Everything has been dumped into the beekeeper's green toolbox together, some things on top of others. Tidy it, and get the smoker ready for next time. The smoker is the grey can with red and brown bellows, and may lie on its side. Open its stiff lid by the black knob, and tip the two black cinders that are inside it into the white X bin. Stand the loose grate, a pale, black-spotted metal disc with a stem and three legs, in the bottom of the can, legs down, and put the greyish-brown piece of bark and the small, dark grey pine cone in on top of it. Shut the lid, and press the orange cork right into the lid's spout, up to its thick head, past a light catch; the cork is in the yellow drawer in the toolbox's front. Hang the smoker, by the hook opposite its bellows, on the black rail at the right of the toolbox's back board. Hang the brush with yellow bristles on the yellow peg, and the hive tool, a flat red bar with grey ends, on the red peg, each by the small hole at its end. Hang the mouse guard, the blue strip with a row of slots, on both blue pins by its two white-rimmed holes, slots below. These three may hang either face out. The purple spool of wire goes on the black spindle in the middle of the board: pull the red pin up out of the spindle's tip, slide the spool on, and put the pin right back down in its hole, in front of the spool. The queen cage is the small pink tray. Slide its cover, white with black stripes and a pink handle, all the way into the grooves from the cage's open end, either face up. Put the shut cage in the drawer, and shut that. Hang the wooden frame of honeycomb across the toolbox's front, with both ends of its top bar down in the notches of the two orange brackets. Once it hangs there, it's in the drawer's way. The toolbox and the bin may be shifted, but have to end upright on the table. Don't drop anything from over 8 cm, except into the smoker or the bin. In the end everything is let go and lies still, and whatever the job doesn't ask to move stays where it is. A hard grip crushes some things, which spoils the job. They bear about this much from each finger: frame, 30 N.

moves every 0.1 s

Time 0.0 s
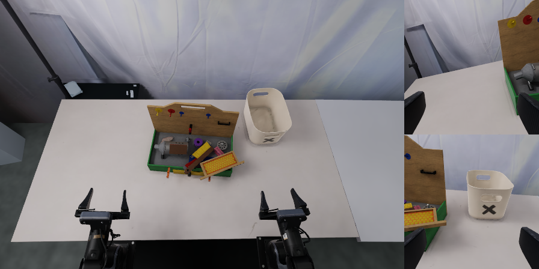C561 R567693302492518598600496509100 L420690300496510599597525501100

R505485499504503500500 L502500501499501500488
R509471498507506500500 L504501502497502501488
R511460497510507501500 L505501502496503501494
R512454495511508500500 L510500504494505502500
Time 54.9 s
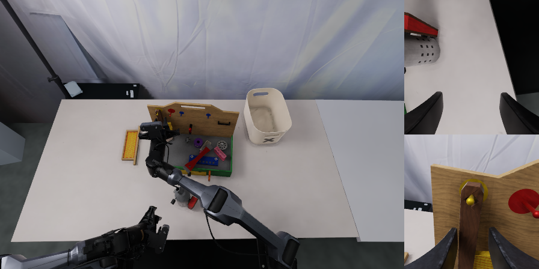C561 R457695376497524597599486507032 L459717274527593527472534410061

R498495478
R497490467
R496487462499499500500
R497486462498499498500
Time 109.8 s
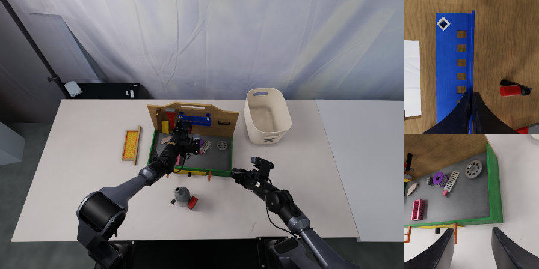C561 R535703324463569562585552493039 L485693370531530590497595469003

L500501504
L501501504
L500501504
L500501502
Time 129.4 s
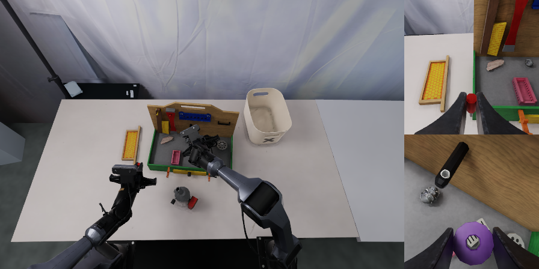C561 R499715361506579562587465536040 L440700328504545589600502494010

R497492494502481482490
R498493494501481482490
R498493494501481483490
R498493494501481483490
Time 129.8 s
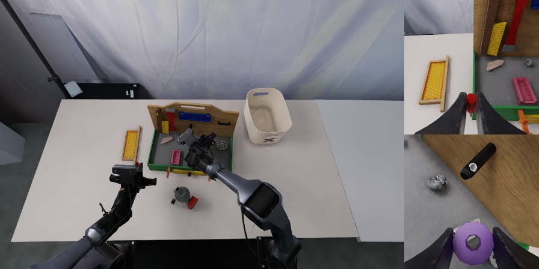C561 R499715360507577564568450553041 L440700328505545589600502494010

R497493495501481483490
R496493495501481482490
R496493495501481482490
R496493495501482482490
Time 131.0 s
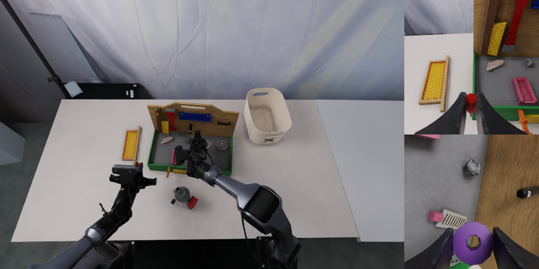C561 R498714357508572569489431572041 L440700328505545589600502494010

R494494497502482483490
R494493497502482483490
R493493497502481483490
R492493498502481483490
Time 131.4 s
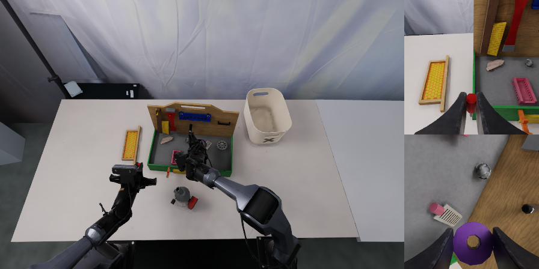C561 R497714356507569572461436566041 L440700328505545589600502494010

R491493498502481483490
R490493498503481484490
R490494498503481484490
R489494499503481484490
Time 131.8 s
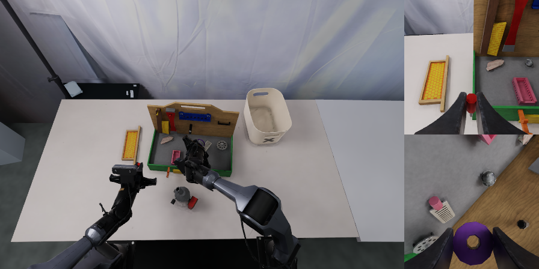C561 R495714356505567574437444554041 L440700328505545589600502494010

R488493500504481483490
R488492500505481483490
R487493500505481484490
R486494499505481484490
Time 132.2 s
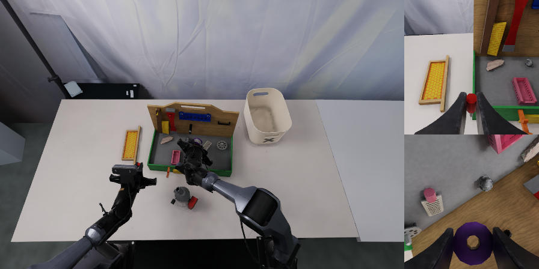C561 R493713357501563578418455537041 L440700328505545589600502494010

R485494499506481484490
R484494500506481485490
R484494501506482485490
R487495505505486489490
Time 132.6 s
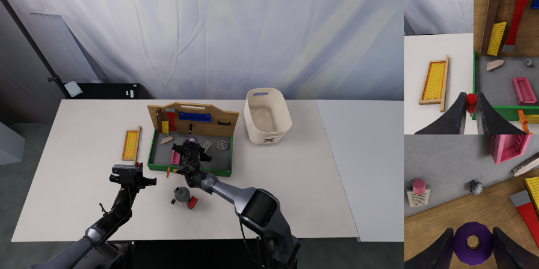C561 R488711357494558581407468516041 L440700328505545589600502494010

R490497506504491493490
R493499508503494496490
R495499508502496497490
R497497510
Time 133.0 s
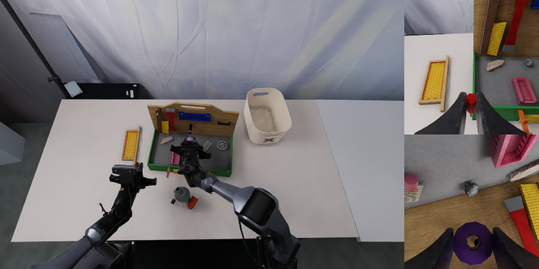C561 R487712358491557582404473508041 L440700328505545589600502494010

R498496511
R498495510
R498496507
R498497504
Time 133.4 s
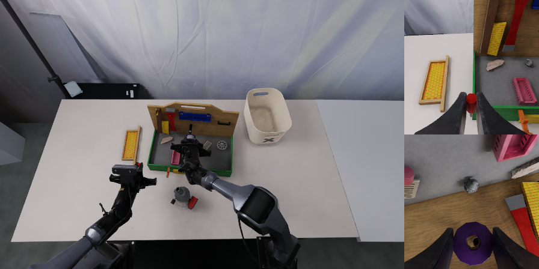C561 R487712361491556582404473507041 L440700328505545589600502494010

R497497503
R497497503
R498497503
R499497502
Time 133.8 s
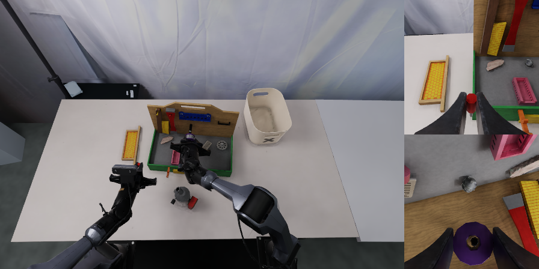C561 R486711361490556582404473507041 L440700328505545589600502494010

hold
hold
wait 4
R500500501
R500499504
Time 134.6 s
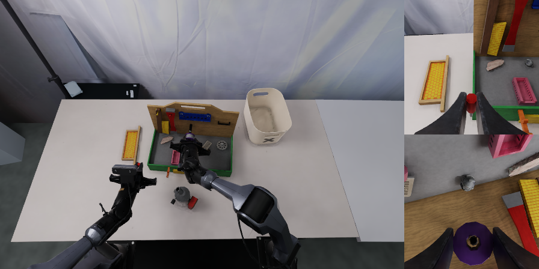C561 R486711362490556582404473507041 L440700328505545589600502494010

R501500505
R501500506
R501500507
R500500506
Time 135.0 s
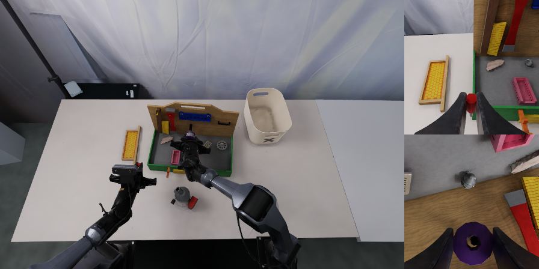C561 R486711364491556582404473508041 L440700328505545589600502494010

R500500507
R501500505
R501500504
R501500503
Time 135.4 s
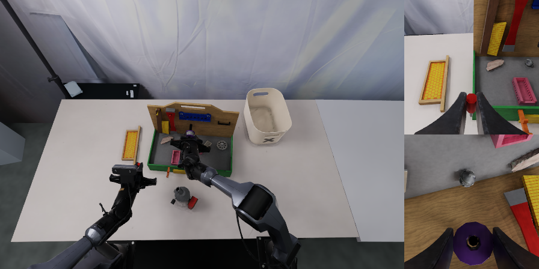C561 R486711365490556582404473507041 L440700328505545589600502494010

R501500502
hold
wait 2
R501500505
R501500509
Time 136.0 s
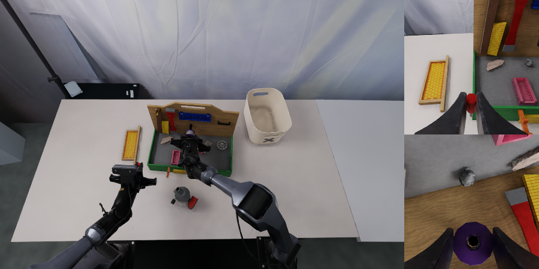C561 R486711366490556582404473507041 L440700328505545589600502494010

R502500513
R502500513
R502500512
R501500511
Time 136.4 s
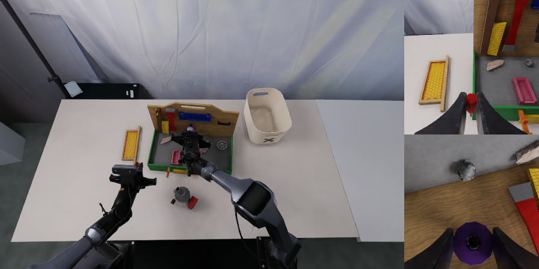C561 R486711370490556582404472507041 L440700328505545589600502494010

R501500509
R501500509
R501500508
R501500509
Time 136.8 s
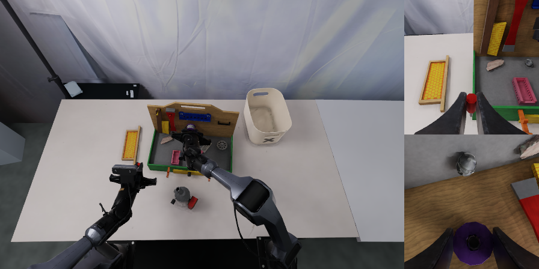C561 R487711373490556582404473507041 L440700328505545589600502494010

R501500506
R500500503
hold
hold
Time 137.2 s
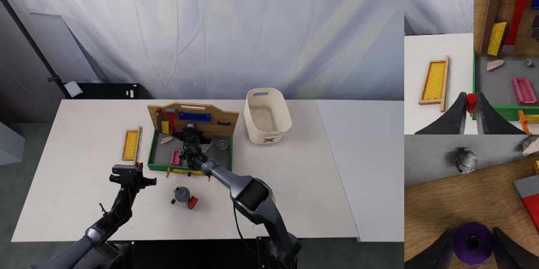C561 R487711374490556582404473507041 L440700328505545589600502494010

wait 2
R500500500500500500514
R500500500500500500514
R500500500500500500512
hold
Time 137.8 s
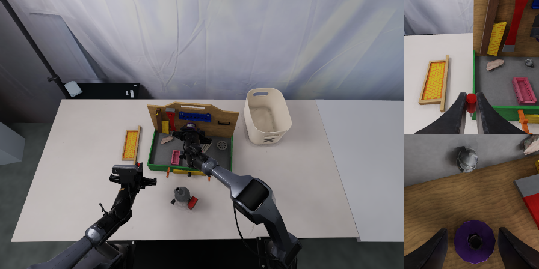C561 R487711375491556582404473508053 L440700328505545589600502494010

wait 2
R498501494
R498501489
R497501477
R496500466
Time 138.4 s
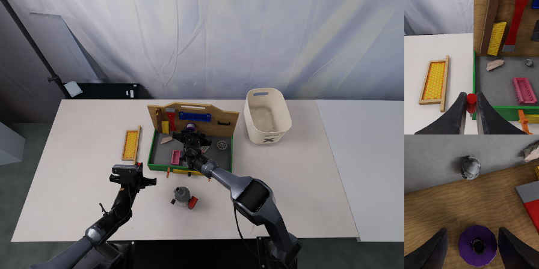C561 R487712371491557582404473508053 L440700328505545589600502494010

R497496460499501503508
R499493459498503506508
R504491461496506511500
R510490465493508515500
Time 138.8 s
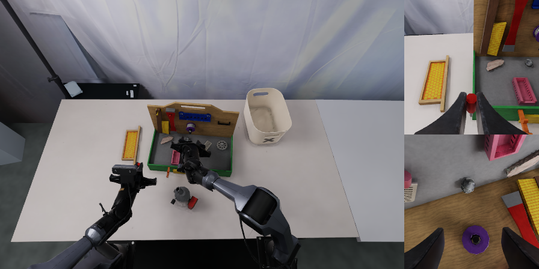C561 R486711360489558581406468510061 L440700328505545589600502494010

R512491466491510518500
R512493465489510520500
R509496464488509521500
R507499464488508521500
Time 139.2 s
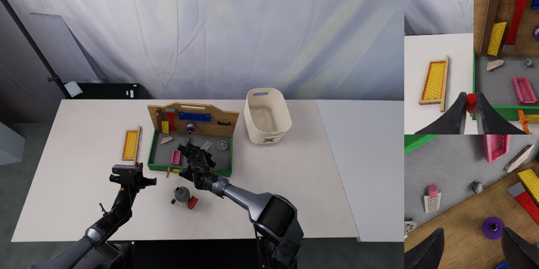C561 R493707349487565575418451529061 L440700328505545589600502494010

R506501464488508521500 L506498506
R506502464488509521500 L511496512
R504502468489508519500 L520493521500501499491
R503502471490507517500 L527491528
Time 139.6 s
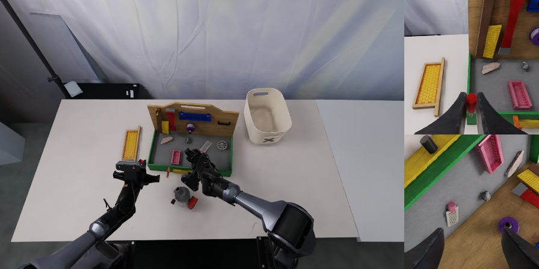C561 R496708339481571568433440544061 L444699332506546589600502493010

R502502474491505515500 L530491530
R501503475491505514500 L531491530
R501503476492505514500 L531492530
R501503476492505514500 L532493531500500500491
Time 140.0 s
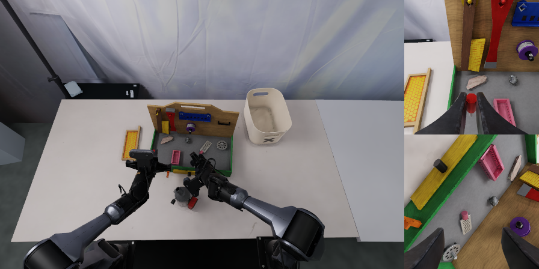C561 R498708333475574563445436554061 L455697342507546589600501492010

R500502482494504511500 L524495523
R499503482493504511500 L524496523
R499503480493504512500 L528496524
R500504478492505514500 L533495528
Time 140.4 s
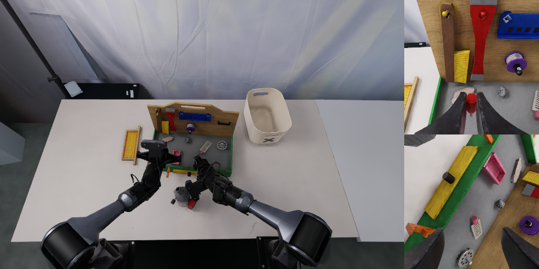C561 R498709328471575559455435561061 L464695350507546588600500492010

R499503482494504511500 L525496522501499500491
R499502483494503511500 L524496522
R499502482493504512500 L527496524502499500491
R499503479492505513500 L532495528
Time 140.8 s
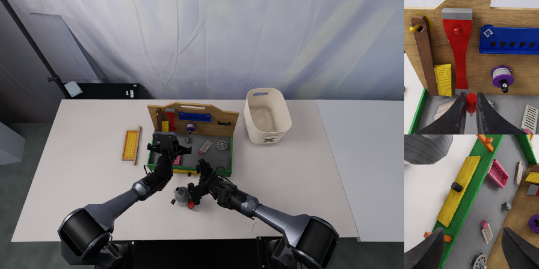C561 R499710323465576555465435568061 L473694358507545589600500492010

R499503483493504511500 L525497521
R499504482493504512500 L526499521502500500491
R498504480491505514500 L529500523
R499503480491506514500 L528500523502499500491
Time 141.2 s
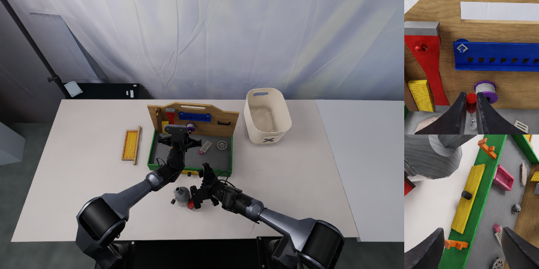C561 R499712318460576550476438575061 L482694366507543590600500492010

R499504479490507516500 L522505519
R499505477489508518500 L515510516502499500491
R499506475488509520500 L509512511
R499505476487510521500 L505510507
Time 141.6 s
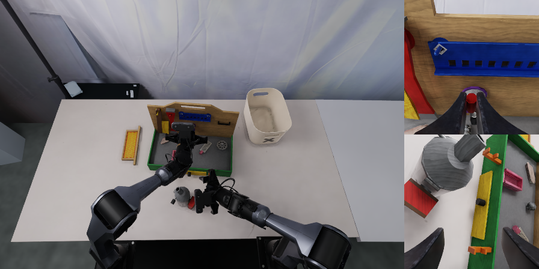C561 R500714311451575545494445584061 L486698370506543590600500493010

R498504477487510521500 L503503505
R497504478487510521500 L502499504
R497504479487510521500 L502498503
R497504479487509521500 L502498503
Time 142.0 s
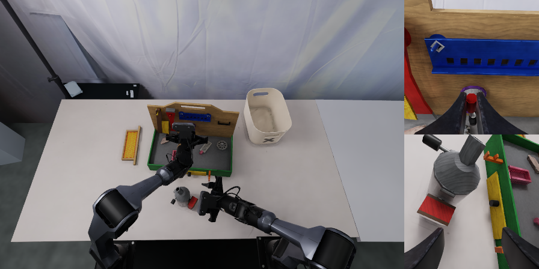C561 R501716305442570542517460590061 L486698370506543590600500493010

R497504479488509521500 L502498503
R498503480489509521500 L502498503
R499503482489510522500 L501499502
R499504484489511522500
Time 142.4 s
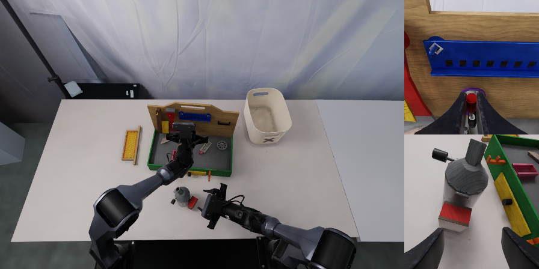C561 R501718300434563540531474591061 L487698371506542590600500493010

R500506485489511521500
R501508486489511519500
R502506491492508514500
R500506495495506511500
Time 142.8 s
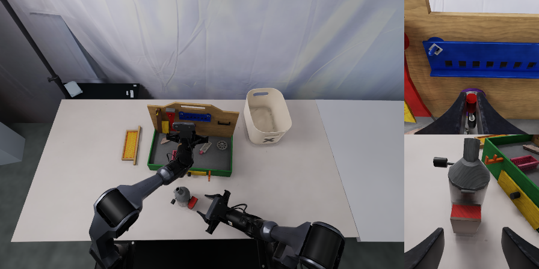C561 R501721296427553542546494588061 L487698371506542591600500493010

R498506497497504508500
R497507497497504508500
R498505498498503506500
R498504499498502504500
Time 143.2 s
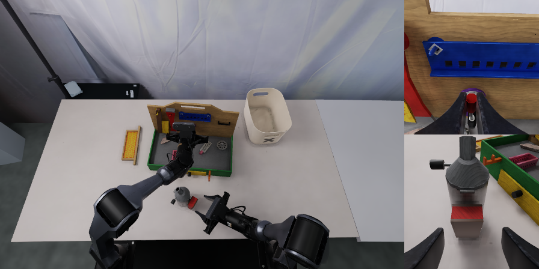C561 R499723296425550544550499587061 L487698371506542591600500493010

R497504500
R496505500
R496502499
R496499499
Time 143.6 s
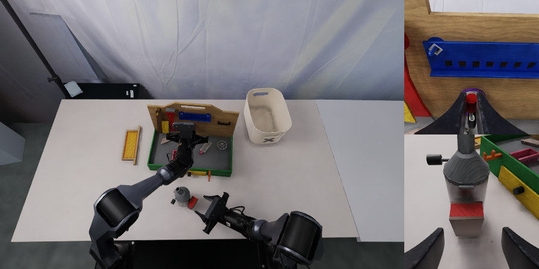C561 R499725296426551544551500586061 L487698371506542591600500493010

R497498499
R498498499
R498497499
R498497499
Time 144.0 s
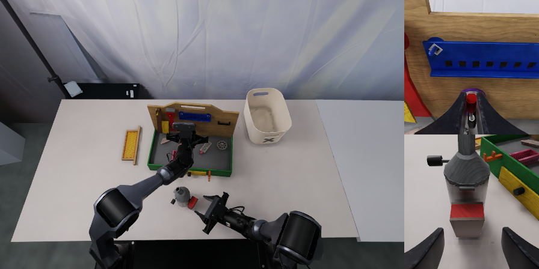C561 R499724296425550544551500586061 L487698371506542591600500493010

R498498499
hold
hold
hold
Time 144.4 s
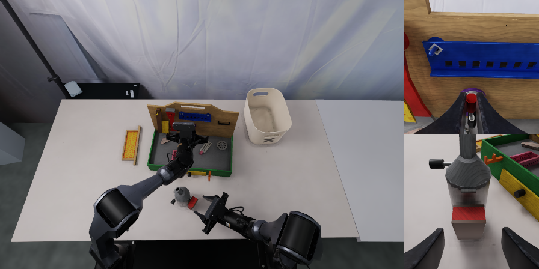C561 R498724296425549544551501586061 L487698371506542591600500493010

hold
L501501500
L501502499
L501504499
L501506499
L501508499
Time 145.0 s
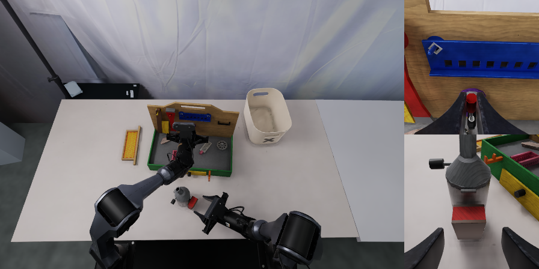C561 R498724296425549544551501586061 L487699371506541591600500493010

L501510499
L500510498
L500509498
L500508497
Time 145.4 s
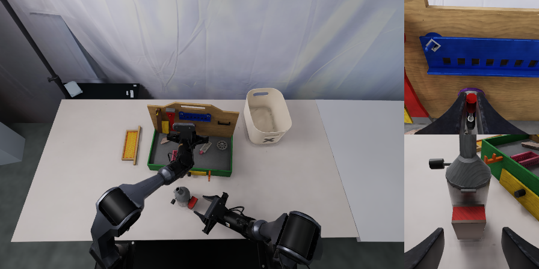C561 R498724296425549544551501586061 L487700371506541591600499493010

L500508497
L500508497
L500508497
L500508497
L500507497
L500507497
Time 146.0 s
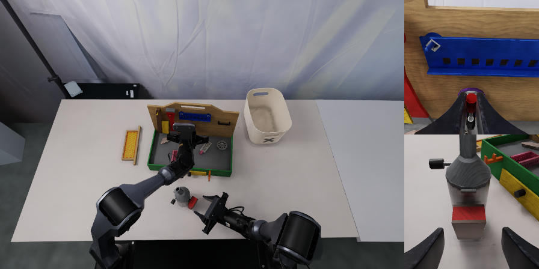C561 R498724296425549544551501586061 L487700371506540591600500493010

L500507498
L500506498
L500506498
hold
